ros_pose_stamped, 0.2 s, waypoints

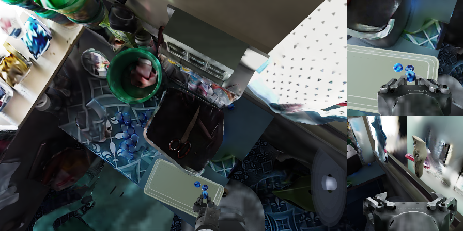R 297 -458 288, 75 33 -57, 38 -92 -3, 102. L 286 168 71, 20 -5 -98, -26 -97 -1, 19. Camera 562 232 986, 6 7 -100, 0 -100 -7
right_pose: {position: {x: 0.2970, y: -0.4584, z: 0.2883}, orientation: {x: -0.871, y: -0.165, z: -0.451, w: 0.104}}
right_gripper: {position: 0.1018}
left_pose: {position: {x: 0.2859, y: 0.1677, z: 0.0707}, orientation: {x: 0.986, y: -0.132, z: 0.105, w: 0.010}}
left_gripper: {position: 0.0193}

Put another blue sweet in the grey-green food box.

left_pose: {position: {x: 0.2763, y: 0.1737, z: 0.0355}, orientation: {x: 0.986, y: -0.132, z: 0.100, w: 0.011}}
left_gripper: {position: 0.0072}
